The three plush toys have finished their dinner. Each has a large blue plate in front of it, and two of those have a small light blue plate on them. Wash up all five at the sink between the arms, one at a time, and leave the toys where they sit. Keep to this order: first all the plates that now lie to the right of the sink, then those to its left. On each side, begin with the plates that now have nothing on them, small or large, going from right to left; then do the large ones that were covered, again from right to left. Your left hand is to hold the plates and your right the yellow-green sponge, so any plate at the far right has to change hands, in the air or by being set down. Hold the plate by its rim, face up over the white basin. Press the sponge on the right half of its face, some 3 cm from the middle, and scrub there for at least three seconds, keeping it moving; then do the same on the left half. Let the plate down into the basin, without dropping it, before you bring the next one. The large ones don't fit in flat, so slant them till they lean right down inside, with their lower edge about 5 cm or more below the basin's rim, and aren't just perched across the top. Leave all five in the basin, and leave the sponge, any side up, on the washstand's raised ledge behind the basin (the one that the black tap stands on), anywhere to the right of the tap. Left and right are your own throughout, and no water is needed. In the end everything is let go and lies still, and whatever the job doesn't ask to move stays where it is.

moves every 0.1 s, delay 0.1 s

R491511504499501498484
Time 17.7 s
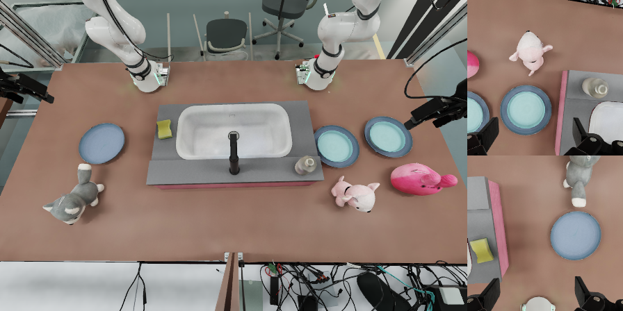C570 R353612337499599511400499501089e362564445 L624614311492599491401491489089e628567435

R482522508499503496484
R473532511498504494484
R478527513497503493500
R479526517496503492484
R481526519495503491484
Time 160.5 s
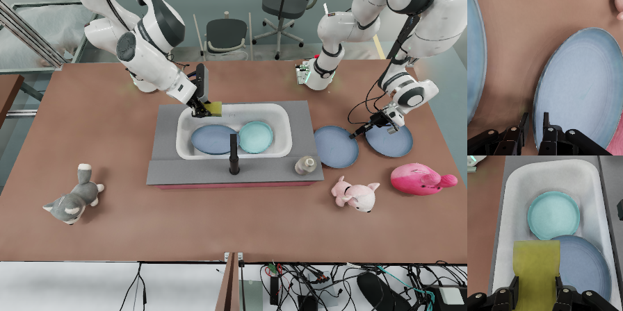C570 R474658360545589510503509400043e376565445 L658730360445579472430438464021e637578412

hold
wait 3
L498501500
L496503499
L496503499500499500479
L497503499500499500479
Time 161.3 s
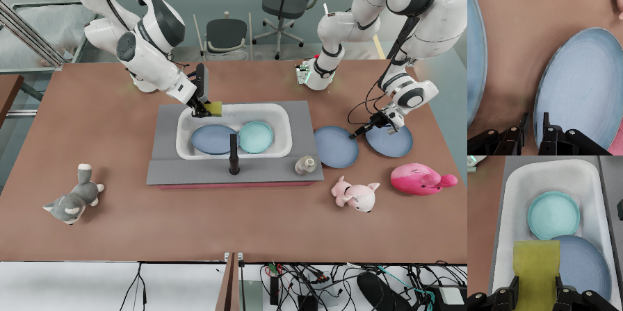C570 R474658360545589510503509400043e376565445 L658730359445579472430438464019e637578412

L499503500500500500481
L499501501500500500493
L499501501500500500493
L499501501500500500493
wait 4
L500476501
L502451502
L500428501500502500493
L495408498498503502493
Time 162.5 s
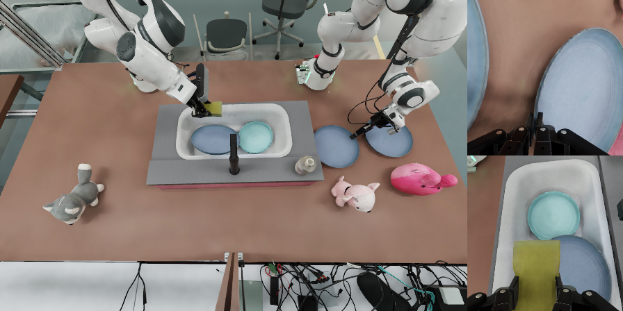C570 R474658360545589510503509400043e376565445 L660726359447581476427442463007e637576417

L490420498496501503493
L484420497495505504493
L480422498497509504493
L478418495499515503493
L477413490499518503493
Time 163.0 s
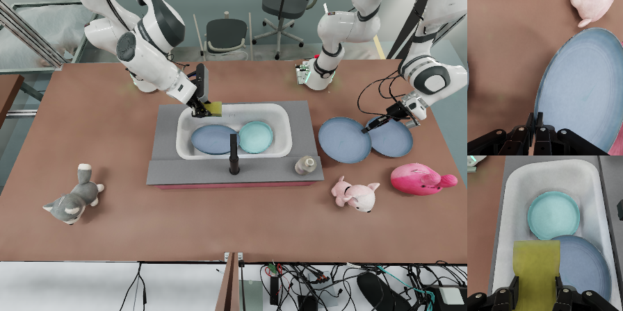C570 R474658360545589510503509400043e376565445 L658704356445581478425441470007e639567437

L485431492499513503493
L493454497500507502493
L499475504501503501493
L501486508
L501487508
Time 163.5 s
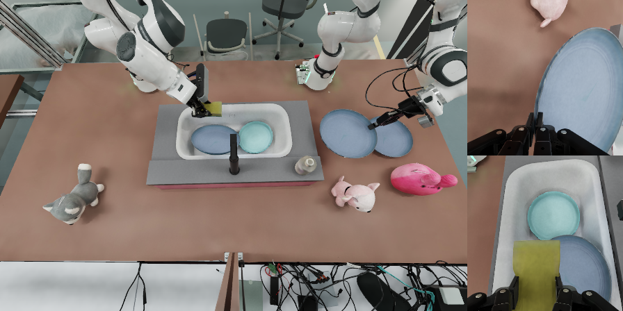C570 R474658360545589510503509400043e376565445 L653687352441579483424438481007e640565447

L501487508
L501486506
L502487504
L502490503
L501494502
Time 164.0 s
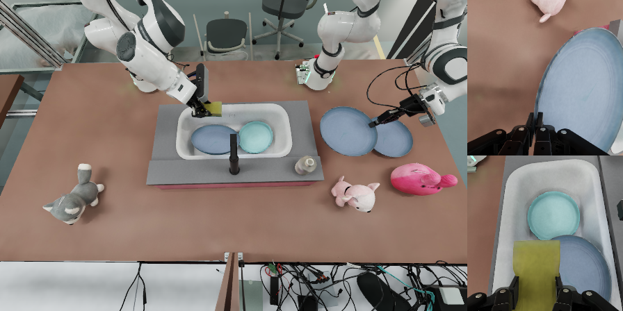C570 R474658360545589510503509400043e376565445 L653685353440579486423439480007e641565449

L501499502
L500502501
L499504501
L499504501
L499504501
L499504501
L500503500
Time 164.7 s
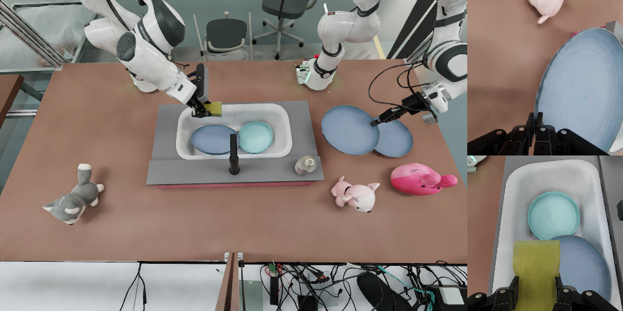C570 R474658360545589510503509400043e376565445 L653684354440579485424438480007e641565450

L500502500
L501502499
L501502499
L486501502
L471501504500502500493
L458500507
L463497506
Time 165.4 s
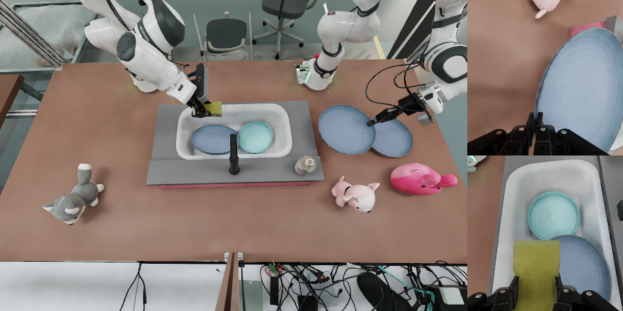C570 R474658360545589510503509400043e376565445 L647685355439579488424438481007e641565452

L460493507498501500494
L458491508497501501493
L453491509497501501493
L460492507497500501493
L458493507
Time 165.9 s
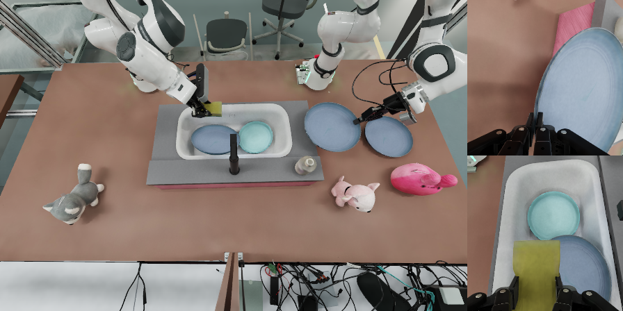C570 R474658360545589510503509400043e376565445 L633685358439578490423438483007e640565458

L456493507497500501493
L451493507497500502493
L458492505497500502493
L457492504497499503494
L454491503497499504494
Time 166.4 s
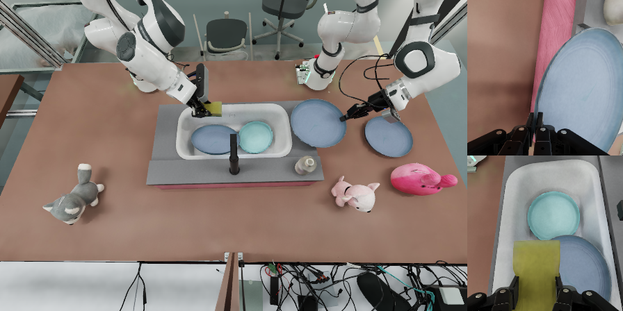C570 R474658360545589510503509400043e376565445 L619685362439579492422439486007e640565465

L448491504497498504493
L456492503497498504493
L454492503497498504493
L453491503497498504494
L449491504497499504493
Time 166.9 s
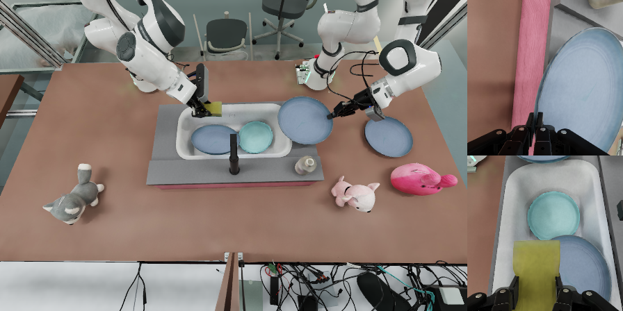C570 R474658360545589510503509400043e376565445 L604684365438578493423438488007e640565468

L456491503497498504493
L455491502498498504494
L454491501498498504493
L449491501498499504494
L457491500498499504493
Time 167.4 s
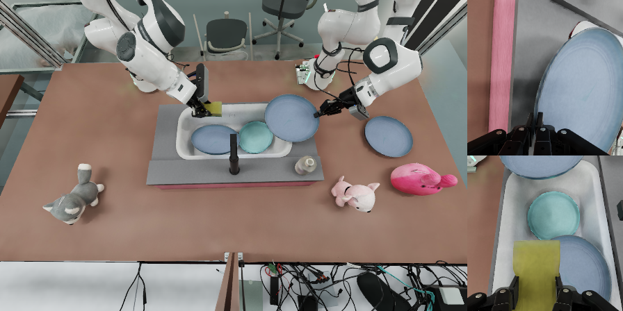C570 R474658360545589510503509400043e376565445 L588684366437577494423436490007e640565468

L457492499498499504493
L455493497498498504493
L451494495499498504493
L459497495499499503494
L458499493
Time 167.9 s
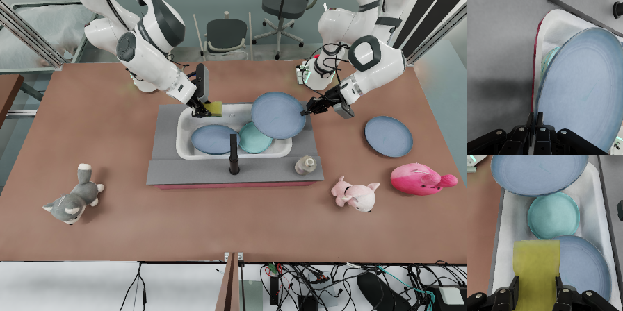C570 R474658360545589510503509400043e376565445 L574681368435575494425434493007e639565467

L456499488500499502494
L449499485
L456499484
L454500483500499501494
L452501482500500502493
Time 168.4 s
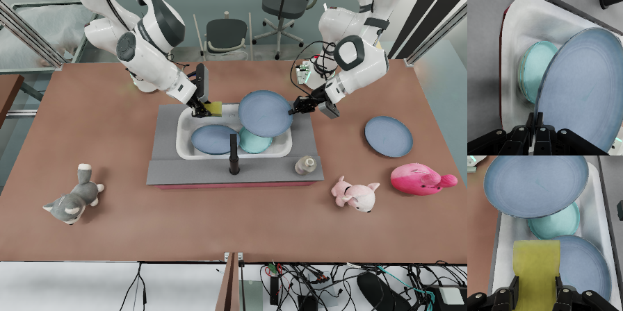C570 R474658360545589510503509400043e376565445 L559681368434575495426433495007e636564462

L447500482
L455501483
L453501483500500502493
L451501483
L447500482500500502493
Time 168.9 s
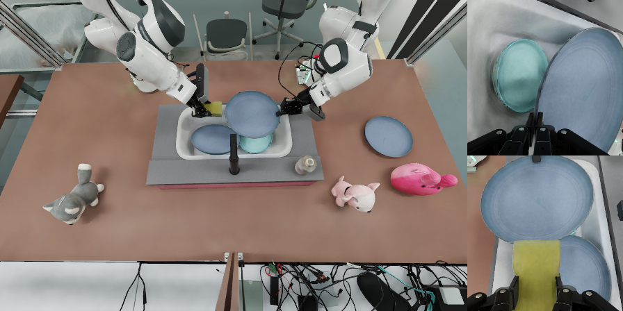C570 R474658360545589510503509400043e376565445 L544680366432574497426432497007e629564454

L454501484
R500501500 L452502484
R500503500 L450502483500499502493
R500504500 L445501483
R500504499 L453502485
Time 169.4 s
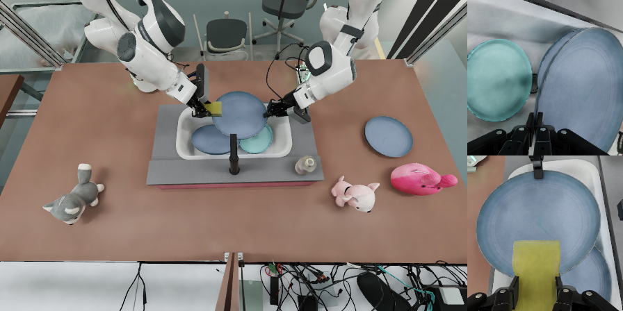C570 R474659360545589510503509400043e376565445 L529679364432573499427432500007e622564448

R499516499 L452502484500498502494
R499528499 L450503485500499503494
R498537500 L448502484500499503494
R498532501 L458503486
R497531503 L471504487500497502493
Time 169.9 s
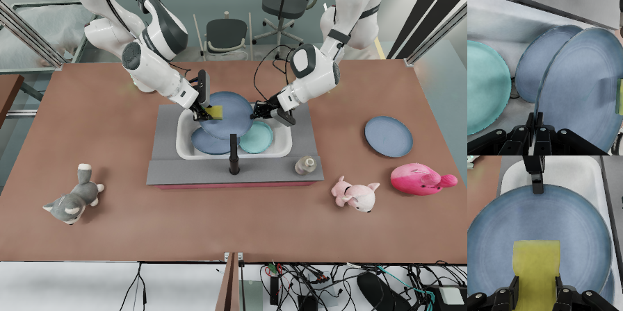C570 R474665359544589510503510401043e377566442 L516679362431572501428431501007e615566443

R498526503 L482504489500497501494
R498523504 L488503491500497501494
R497521504 L490501492500497501493
R497517504 L491501493500497501494
R497515504 L491502494500497501494
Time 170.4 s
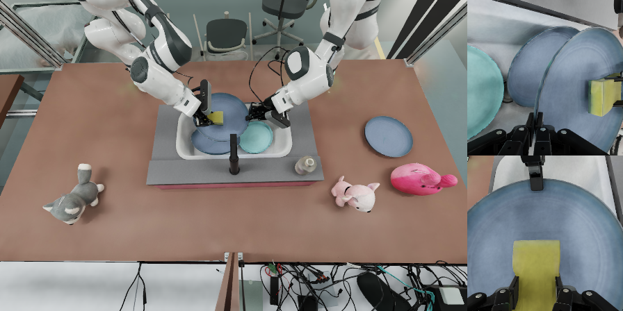C570 R474675359544589511503510401043e378567438 L511679360431572500428431501007e612567440

R498513505 L493502496
R498513506 L496501496
R498514506 L498499497
R498514506 L501497498
R498513506 L501496499
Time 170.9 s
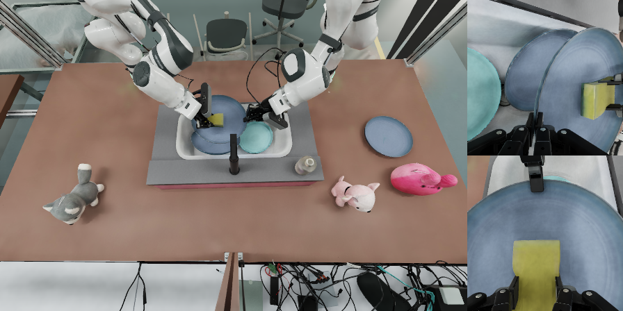C570 R474678358545589510503509401043e379568436 L510681359431572499428431499007e610567439

R497511507 L501495499
R497510507 L501495500
R497508508 L501496501
R497507508 L501496501
R497507508 L501497502
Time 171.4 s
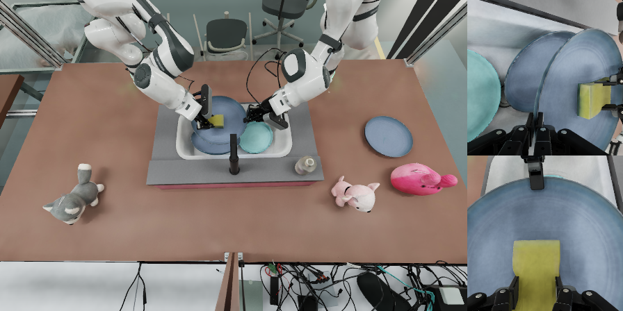C570 R474679358545589510503509400043e379568436 L509680359430572499428430499007e610568438

R497507508 L501497502
R497506508 L501497502
R497504506 L501497502
R498501504 L502498501
R498499503 L502498501
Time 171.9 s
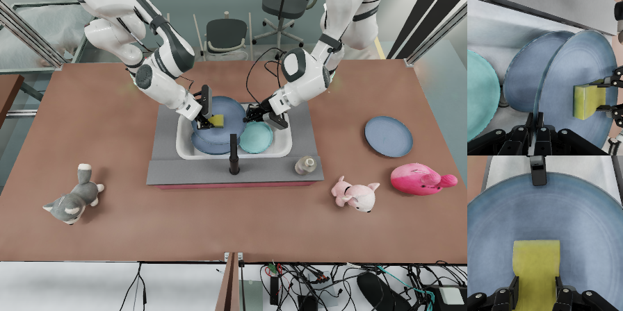C570 R474681359545589510503509400043e379568436 L509680359430572499428430499008e610567439

R498498502 L502499501
R498498502 L502499501
R498498502 L502499502
R498498501 L502500502
R498499501 L502500502
R498499500 L502501502
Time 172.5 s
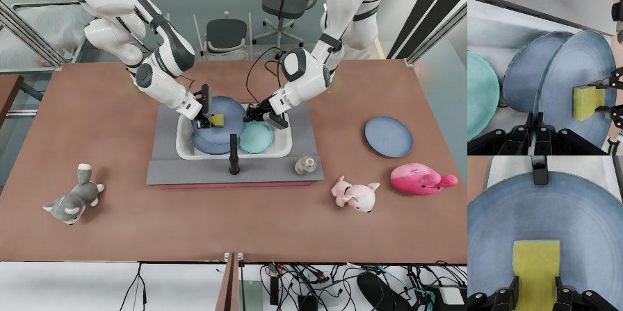C570 R474681360545589510503509400043e379568436 L509679359430572499428430500008e610567439

R498500500 L502501501
R498500499 L502501501
R498500499 L501502501
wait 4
R500502491
R501504482501501500490
R508504485
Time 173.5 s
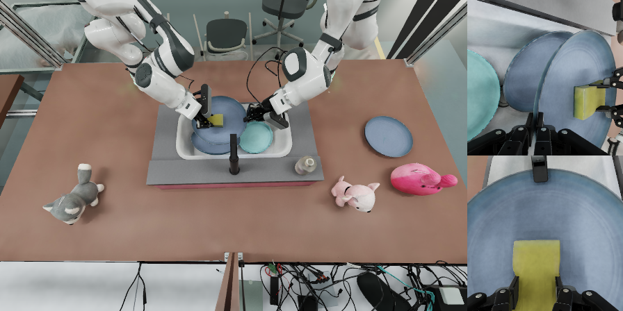C570 R473681359545589509502509400043e379568437 L510680359430571499429430500008e611567439

R517504490501500499490
R519504505
R519504517
R511504521
R501503522501500498490
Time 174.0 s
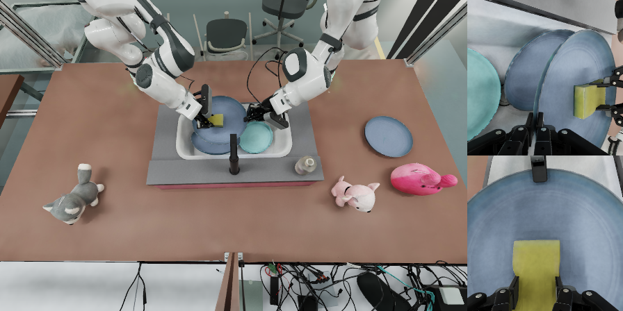C570 R475681362545589511503510401043e379568437 L510680360430572500428430500008e611567439

R490503510 L499498498
R484502498 L498497496
R486502482 L499497496
R490503469 L499497495
R501504467500500499490 L499498496
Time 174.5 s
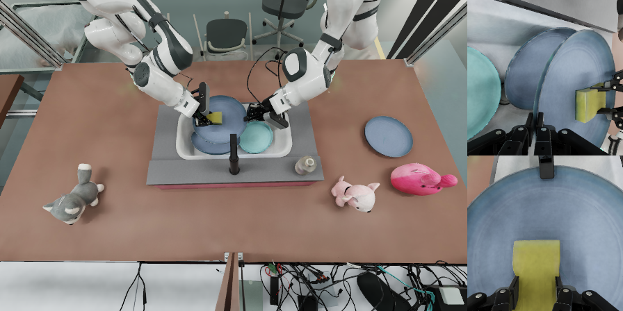C570 R471681362546588510503510401043e379567439 L510680360430572499428430500008e611567439

R512504467 L499498498
R522506479
R527507490500499499490 L499502502
R523508506 L498502503
R520507519 L498502503
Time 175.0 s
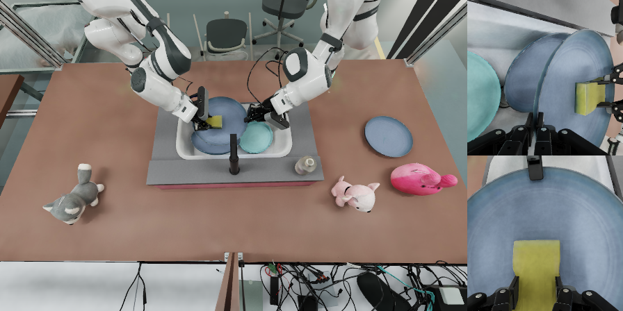C570 R473681359548587510502510401043e379568436 L510679359430571498429430500009e611567439

R510507523 L498502503
R500507524 L499501502
R490505512500501499490
R484504500 L500500498
R486504483 L501500496
